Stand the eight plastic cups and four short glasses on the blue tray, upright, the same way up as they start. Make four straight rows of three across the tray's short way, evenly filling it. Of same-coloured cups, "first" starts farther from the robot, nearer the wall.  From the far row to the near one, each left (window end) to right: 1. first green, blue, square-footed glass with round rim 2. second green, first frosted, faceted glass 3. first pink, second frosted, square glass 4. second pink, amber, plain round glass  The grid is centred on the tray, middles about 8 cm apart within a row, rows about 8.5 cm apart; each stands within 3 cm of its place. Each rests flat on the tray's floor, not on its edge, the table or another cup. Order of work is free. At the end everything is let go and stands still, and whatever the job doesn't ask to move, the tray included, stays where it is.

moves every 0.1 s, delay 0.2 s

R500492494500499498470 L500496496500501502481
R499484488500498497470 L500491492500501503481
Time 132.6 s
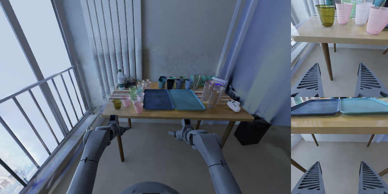C530 R557665405497566575600503501119e550603260 L453659411503562578600497498120e437603263 E500530

R496468481499494497486 L498483483498505502491
R493457476499491499505 L497478476496509501500
R491450482499488499500 L496472470495514501500
R488451487498486499500 L494470467494518502500
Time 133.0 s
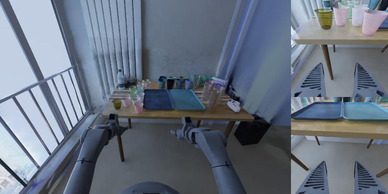C530 R555653399494567574600500508088e554604258 L453652406507564576600499491099e431601262 E500530

R491461496499489499500 L491470467494520503500
R495472501500493499500 L490470469494520504500
R494478503500493500500 L489471471494520505500
R496477504499493499500 L488472472495520505500
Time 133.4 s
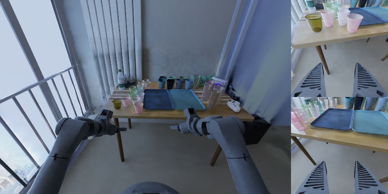C530 R551639395482568571597501523088e567603263 L453641392527571566593498464099e412593262 E500530

R500466514499491497500e569470542 L487472472495520505500
R495455522499486496500e565458555 L488471471495520506500
R497448541500484496500e559444566 L488469470496519506500
R505448556501486496500 L489469468497518506500
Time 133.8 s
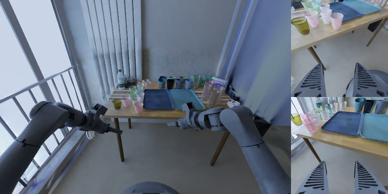C530 R542630397470570565592504539088e583595274 L451630379540577550579498439099e392575264 E500530

R504460561501488498500 L490472470498514505500e474449492
R506466566503491499500 L491475472498511504500e480456490
R507474554503496499500 L491484480499506503500
R506479540e497473525 L496490485
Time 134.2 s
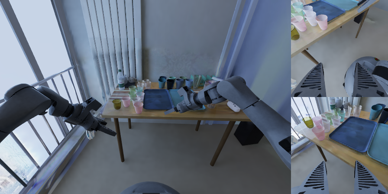C530 R541619416460572557583502556088e596576294 L448618367545581538565500424099e382558262 E500530

R500489520e499486512 L501497490
R500491510 L501502494
R500497502 L501502497
hold
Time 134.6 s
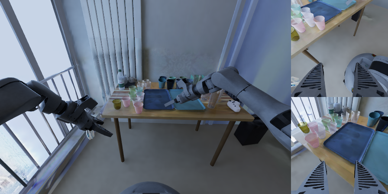C530 R543614426461571558583500556088e596568302 L447616364544582537564500423099e380553260 E500530

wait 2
B505498503
B509497505
B514495507
B518493508
B520492508
